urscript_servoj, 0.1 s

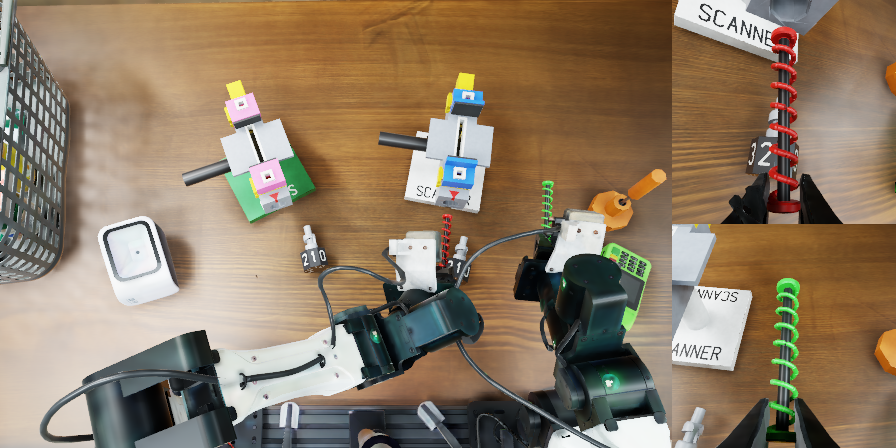R joints 8 32 21 -25 11 8, 246 -251 147, 82 -8 -57, -10 -100 0, 14. L joints -70 95 48 2 -26 -63, 212 -114 97, 63 -45 -63, -14 -87 48, 14. Camera 30 32 906, 30 1 -95, 0 -100 -1
servoj([0.1400, 0.5552, 0.3687, -0.4317, 0.1964, 0.1366]) # right
rq_move(220) # right
servoj([-1.2208, 1.6561, 0.8306, 0.0361, -0.4588, -1.0973]) # left
rq_move(219) # left

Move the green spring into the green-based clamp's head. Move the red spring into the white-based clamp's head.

rq_move(255) # right
servoj([-1.2210, 1.6606, 0.8431, 0.0394, -0.4611, -1.0990]) # left
rq_move(255) # left
